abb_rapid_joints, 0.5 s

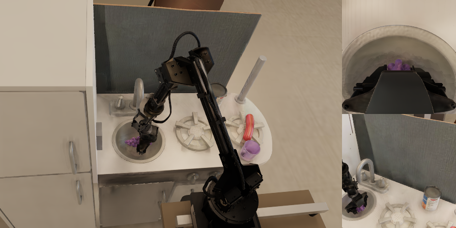R joints 28 52 21 -17 12 148, 280 136 -20, 10 -3 -99, -97 23 -10, 38. Camera -200 249 763, 59 -22 -78, -13 -98 17
MoveAbsJ [28.0,51.6,21.4,-17.0,12.3,148.4], vmax, fine, tool0;
g_MoveTo 37.6;

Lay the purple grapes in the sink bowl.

MoveAbsJ [28.4,54.8,19.3,-19.1,11.4,150.6], vmax, fine, tool0;
g_MoveTo 0.0;
